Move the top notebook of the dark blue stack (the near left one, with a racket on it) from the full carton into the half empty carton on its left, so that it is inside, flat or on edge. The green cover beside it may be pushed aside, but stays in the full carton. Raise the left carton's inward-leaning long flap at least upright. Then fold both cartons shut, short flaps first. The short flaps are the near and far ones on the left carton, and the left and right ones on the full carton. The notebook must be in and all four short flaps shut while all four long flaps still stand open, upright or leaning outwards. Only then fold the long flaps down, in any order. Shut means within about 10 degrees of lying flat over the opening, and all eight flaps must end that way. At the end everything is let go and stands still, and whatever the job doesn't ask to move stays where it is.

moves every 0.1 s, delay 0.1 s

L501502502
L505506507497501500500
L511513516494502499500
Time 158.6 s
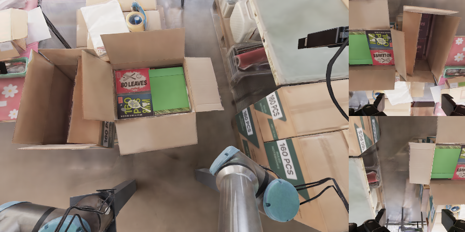C574 R590581318491588547401498485087 L412583293495588547401501489087

L518523526489503498500
L526534536485503498500
L533546545480504497500
L540559553476504497500
L547572558473505496500
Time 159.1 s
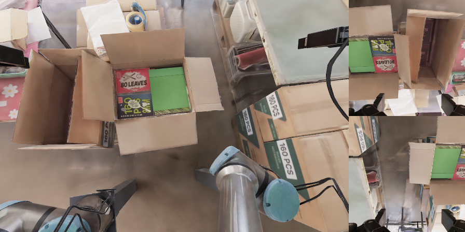C574 R590581318491588547401498485087 L419592303499594534400501493087

L552586560469505496500
L557600560467505495500
L545580545474503496500
L547590542472503497500
L549601538470502497500
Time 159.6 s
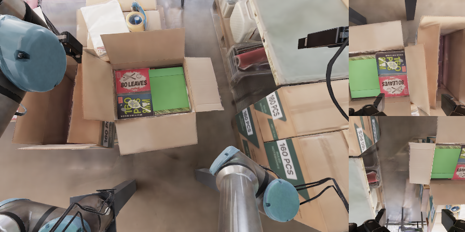C574 R590581318491588547401498485087 L433615319503600507400504496087

L554619535467502497500
L543597526473501497500
L545608520471500498500
L545617514470500498500
L536594509476500499500
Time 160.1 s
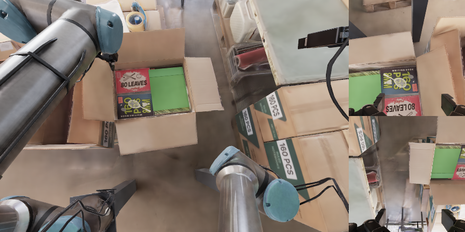C574 R590581318491588547401498485087 L447646328506597476400506497087

L537606503474499499500
L537614496472499499500
L538626488470498500500
L530601488476498500500
L528603482476498500500
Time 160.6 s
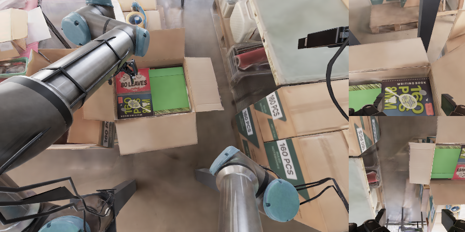C574 R590581318491588547401498485087 L459683328508584447400505494087

L526601476476497501500
L524603471476497501500
L522600468477497502500
L518589468479497502500
L514573471483497502500
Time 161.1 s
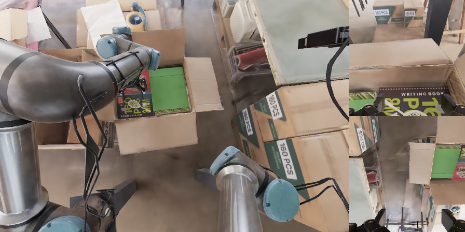C574 R590581318491588547401498485087 L466710322509571430400503491087

L510554478488498501500
L506535485492499501500
L503520491496499500500
L502510495
L501505498
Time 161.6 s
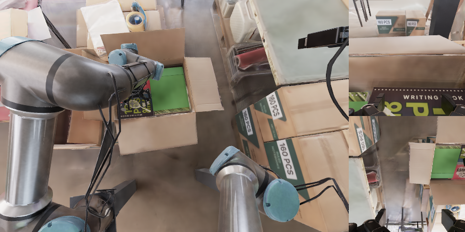C574 R590581318491588547401498485087 L468725316509562422401500488087

L501503499
L500502499
hold
hold
hold
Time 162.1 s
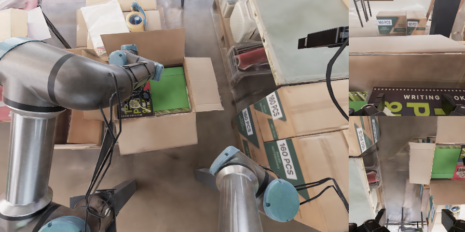C574 R590581318491588547401498485087 L469726315510562422401500488087

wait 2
L500500500
L500500499499500500500
L501500498
L501500497
L501500497498500500500
L501500496
L501501496
L501501496
L501501496499500499500
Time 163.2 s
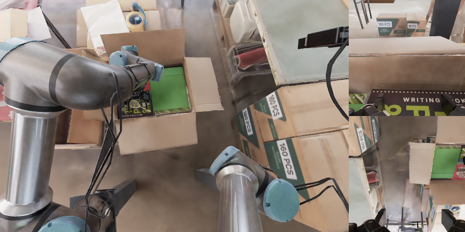C574 R590581318491588547401498485087 L469726314510560421401500488087

L501501496
L501501496498500499500
L501501496
L501501496
L501500496
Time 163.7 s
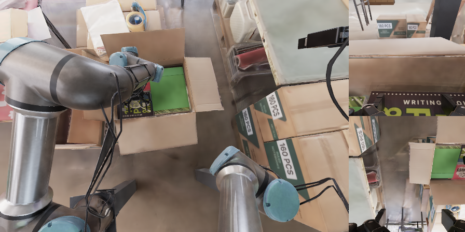C574 R590581318491588547401498485087 L469726312510559420401501488087

L501500497498500500500
L501500496
L501501496
L501501496
L501501497499500499500
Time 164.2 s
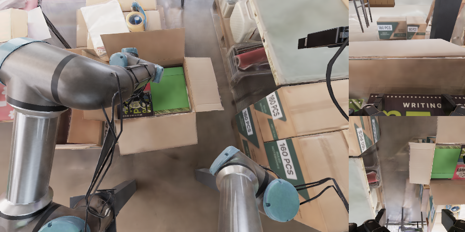C574 R590581318491588547401498485087 L469727311510558419401501488087

L501501496
L501501496498500499500
L501501496
L501501496
L501500496
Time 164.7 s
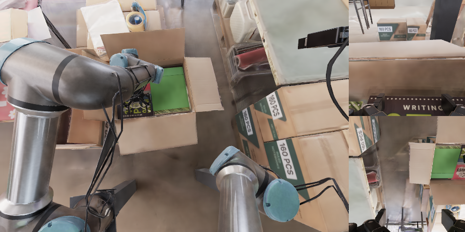C574 R590581318491588547401498485087 L469727310511556418401501488087

L501500496499500500500
L501500496
L501500496498500500500
L501501496
L501501497
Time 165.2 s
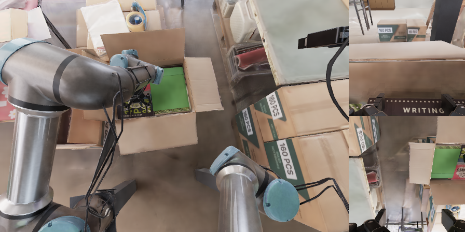C574 R590581318491588547401498485087 L469727309511555417401501488087

L501501497
L501501498
L501501498499500499500
L501502497
L501502496
L501502496
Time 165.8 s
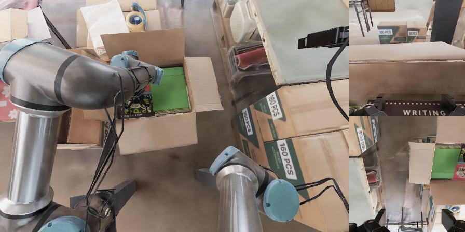C574 R590581318491588547401498485087 L470727308511554417401501488087

L501502496499499500500
L501503497
L501503497
L501503497499500500500
L501502496
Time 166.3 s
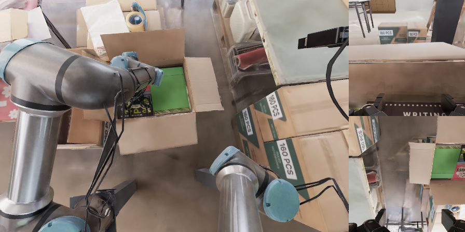C574 R590581318491588547401498485087 L470728307512553416401502487087

L501502496498500500500
L501502496
L501502496
L501502497
L501502497
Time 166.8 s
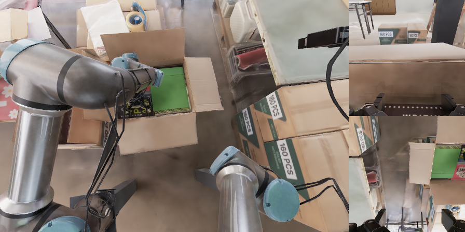C574 R590581318491588547401498485087 L470729305512552415401501487087

L501502497499500499500
L501503497
L501503497
L501502497
L501502497499499500500
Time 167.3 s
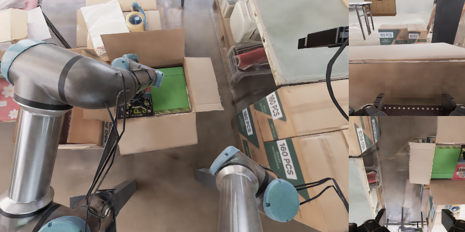C574 R590581318491588547401498485087 L470729305512551415401502487087

L501502496
L501502496
L501503496
L500503497
L500503497
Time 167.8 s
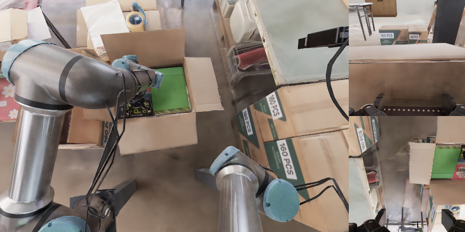C574 R590581318491588547401498485087 L470730303513551415401502486087

L501503497
L501503497
L501503497
L501503497
L501503497
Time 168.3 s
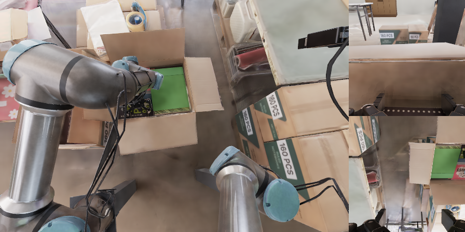C574 R590581318491588547401498485087 L470731303513551415401502486087

L501503497
L501502498
L501502498
L501502498
L500502499
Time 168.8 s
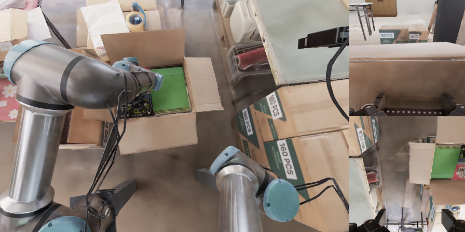C574 R590581318491588547401498485087 L470732302513551415401502486087

hold
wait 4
L500501500500502501500
L500501501500504501500
L499502502504504502500
L500502504508504502500
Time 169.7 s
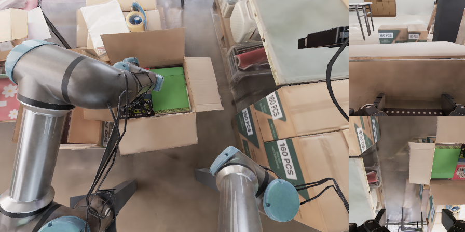C574 R590581318491588547401498485087 L470732302511551414401501488087

L500503505513502503500
L500503506518501503500
L500502506521500503500
L499502506522500504500
L499502506523500504500
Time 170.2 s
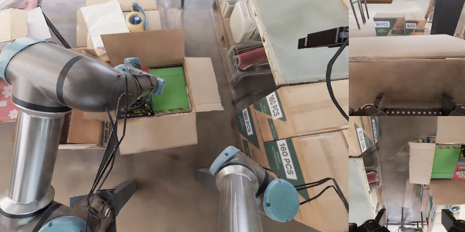C574 R590581318491588547401498485087 L470733302508563423401500490087

L499502506523501505500
L499501507523501506500
L499500507523502507500
L499500507522503508500
L499499507522503509500
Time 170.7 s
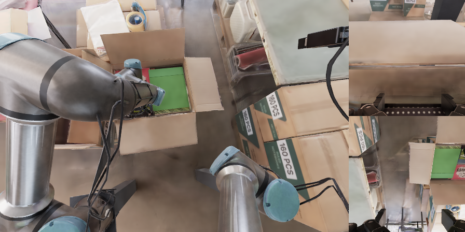C574 R590581318491588547401498485087 L470734304502580440401496491087

L499497506522504510500
L500497506522504511500
L500496506522504512500
L500495506521505512500
L500495505520504513500
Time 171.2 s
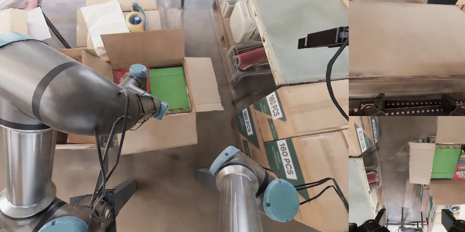C574 R590581318491588547401498485087 L469734306490591459401486493087

L500495504519504513500
L500495503514503510500
L501496502509502506500
L501497502505501503500
L501498501503500501500
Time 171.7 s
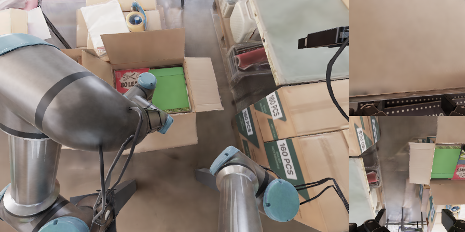C574 R590581318491588547401498485087 L469733306479594473403477494087

L501498501
L501498501
L501498501
hold
hold
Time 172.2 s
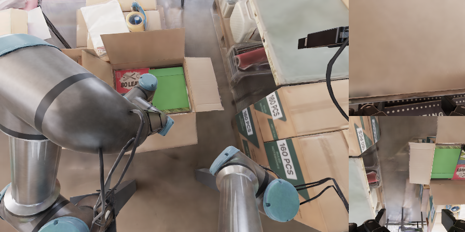C574 R590581318491588547401498485087 L469733307478594475403476493087

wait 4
L499501499501500501500
L499501500503500502500
L499501501503499502500
L499501502503499502500
L499501503503498501500
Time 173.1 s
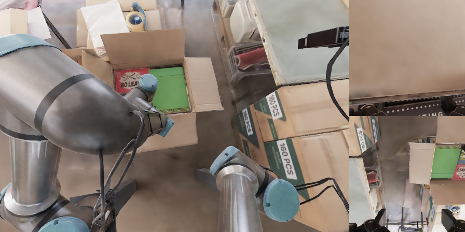C574 R590581318491588547401498485087 L469733307477595477403475492087

L500501504503498500500
L500501504503497499500
L500501504503497499500
L499501504503497498500
L499501503503498499500
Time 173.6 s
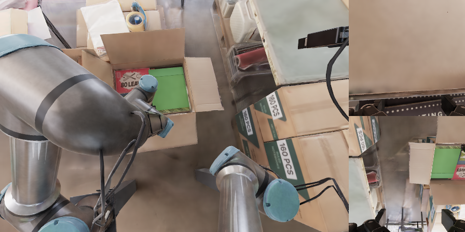C574 R590581318491588547401498485087 L469733308478595479404476489087

L499501503504498499500
L499501503505498499500
L499501504506498499500
L499501504506498499500
L500501504506498499500
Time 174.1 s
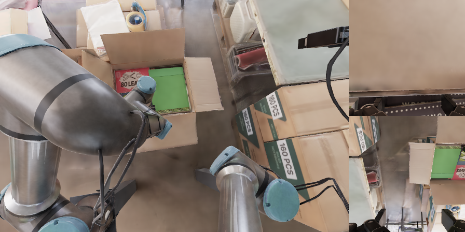C574 R590581318491588547401498485087 L469734309480596483404477486087

L500501505505499499500
L500501504504499499500
L500501504
L500500503
L500500503
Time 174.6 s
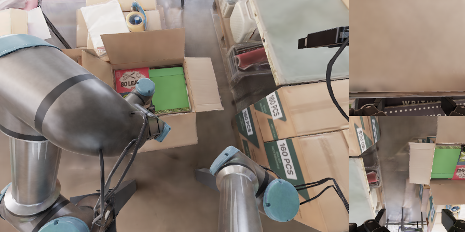C574 R590581318491588547401498485087 L469734309481597487404479484087

L500500503
L500500503
L500500503
L500500503
L500500503
L500500503
L500500503
L500498503
L500497502
L500494502501499500500
L500492502
L500490502502498498500
L500489503502498497500
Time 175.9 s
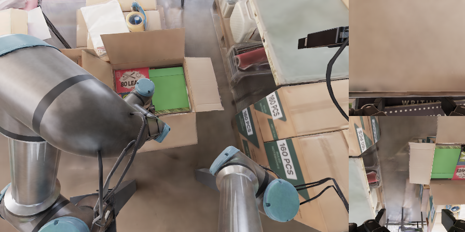C574 R590581318491588547401498485087 L469733309481597487404479484087

L501488503504497495500
L501489503505497493500
L501489504507497491500
L501491505508497489500
L501492505510498487500
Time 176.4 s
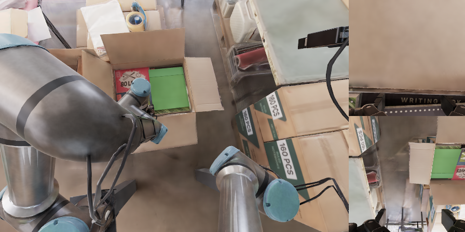C574 R590581318491588547401498485087 L469730309487599490403485480087

L501493506511499486500
L501494507512500486500
L501495507512500486500
L501496507512501486500
L501498507512501486500
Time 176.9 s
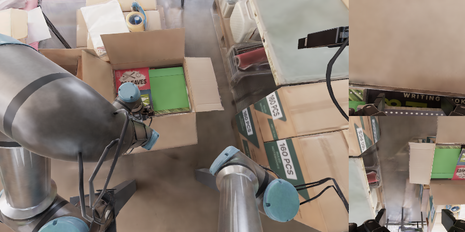C574 R590581318491588547401498485087 L470728310502600501402503479087

L501498507512502485500
L501498507512502485500
L501498508513503485500
L501497508513503486500
L501492507514503488500
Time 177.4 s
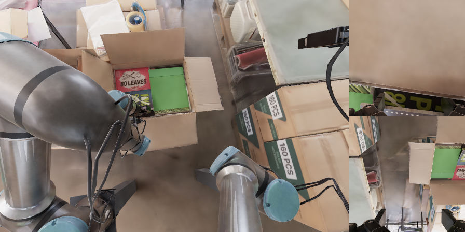C574 R590581318491588547401498485087 L470728312517598512403519482087

L501488505514503489500
L501485506513502491500
L500484505512502493500
L500483507511498494500
L499482510510495494500
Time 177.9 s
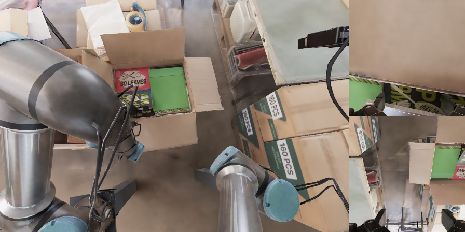C574 R590581318491588547401498485087 L471724314528593525406531488087

L498481514508489494500
L498481517506484493500
L497481519504480493500
L496482520503477493500
L495482522502473493500
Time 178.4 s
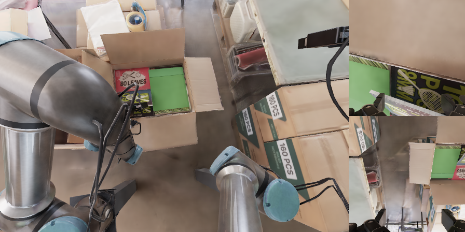C574 R590581318491588547401498485087 L470718319530588537411539478087

L494482523501471493500
L496487518500477495500
L497491513500484496500
L499494508500491498500
L500497504500496499500
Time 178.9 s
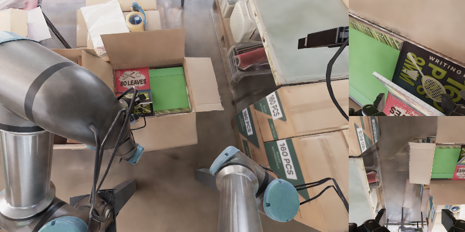C574 R590581318491588547401498485087 L469714324525586544421544458087

L500498502
hold
hold
hold
hold
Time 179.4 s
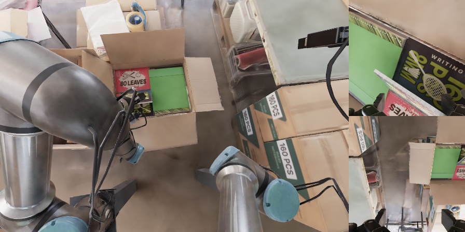C574 R590581318491588547401498485087 L469714325524586544422544457087

hold
L498498505500493499500
L496495510499485497500
L495494512499483497500
L493493514498478496500
L492493516497475495500
L491493517496472493500
L490493517495470492500
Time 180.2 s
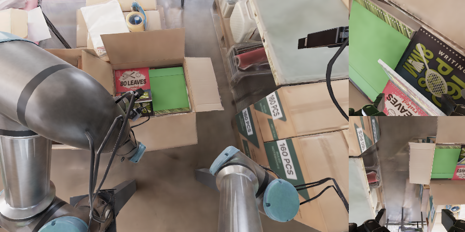C574 R590581318491588547401498485087 L467712329518586547434546440087

L489493516495469492500
L488494515495469491500
L487494514495468492500
L486495514495468491500
L486495513496468492465
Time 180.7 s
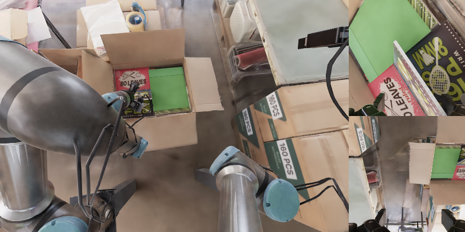C574 R590581318491588547401498485087 L464710333511588547458547422087

L485496512496468492465
L485496510497469492460
L485497508498469492460
L484498506498469492460
L484498505499468492460
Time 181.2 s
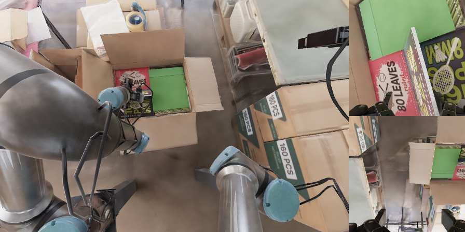C574 R590581318491588547401498485087 L459709337503589546493546412052

L489496499496475497460
L493493493493481501463
L497493492493489502460
L499495493495494502465
L500497496497497502479
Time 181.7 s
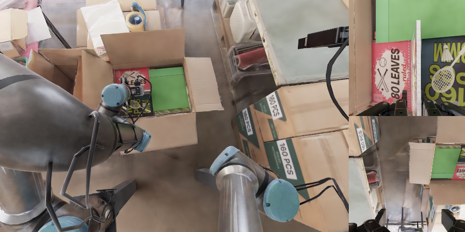C574 R590581318491588547401498485087 L457707336495591542513542410016

L500498498498498501488
L500499499499499501492
L500500499500500500493
L500500500500500500493
L500500500500500500493
